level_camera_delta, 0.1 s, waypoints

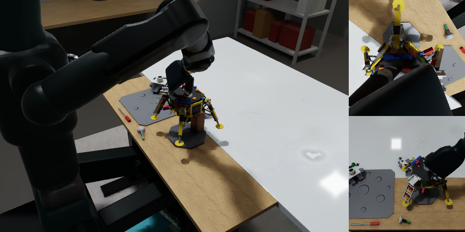R 16 536 860, 6 96 25, -97 0 25, 15, tips -31 64 213, -23 97 206, -28 67 143, -46 80 131, -69 90 130. L -378 488 1030, 93 -12 -35, 35 -7 94, 17, tips 8 76 217, 2 114 213, 16 74 153, 34 84 140, 58 94 142. Camera 747, 0 58 81, 100 1 0

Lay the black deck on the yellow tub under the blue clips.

R506500499500502499485t500500500m500500500 L500500500500500500505t500500500i500499500
